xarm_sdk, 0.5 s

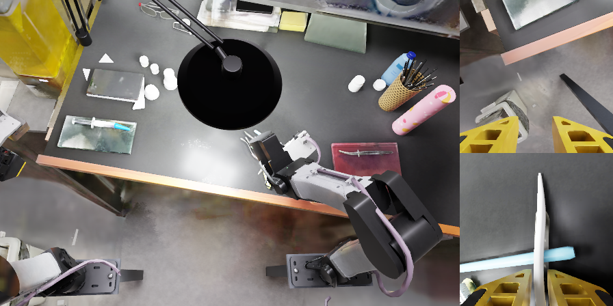R 310 -209 19, 58 -23 -78, -69 -65 -33, 10. L 240 415 168, 22 -14 -97, -51 -86 1, 24. Camera 1 -1 873, 34 -7 -94, -3 -100 7
right.set_servo_cartesian([310.3, -208.7, 19.0, -157.3, -32.3, -59.1])
right.set_gripper_position(93)
left.set_servo_cartesian([240.1, 415.4, 168.5, 179.5, -15.0, -30.2])
left.set_gripper_position(213)

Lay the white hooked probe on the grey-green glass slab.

right.set_servo_cartesian([310.9, -207.3, 25.2, -156.1, -32.2, -59.6])
right.set_gripper_position(20)
left.set_servo_cartesian([240.1, 415.3, 168.4, 179.5, -15.1, -30.3])
left.set_gripper_position(207)
